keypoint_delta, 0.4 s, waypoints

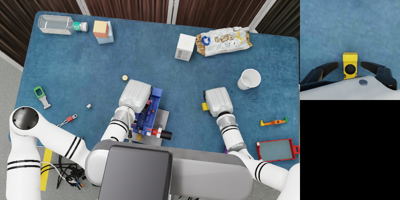R 226 1060 212, -17 98 -4, -22 0 98, 40, tips -10 69 130, -9 131 136, -15 88 81, -33 87 76, -52 92 73. L -7 939 196, 31 95 -8, 25 1 97, 15, tips -7 79 135, -5 118 142, 6 89 89, 23 90 84, 42 97 82. Camera 1105, 0 98 21, 100 0 0

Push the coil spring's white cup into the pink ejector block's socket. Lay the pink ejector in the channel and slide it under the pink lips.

R500500500501501493498501506t500500500i500500500r500500500 L503505498494502495497502507t500500500i500499500
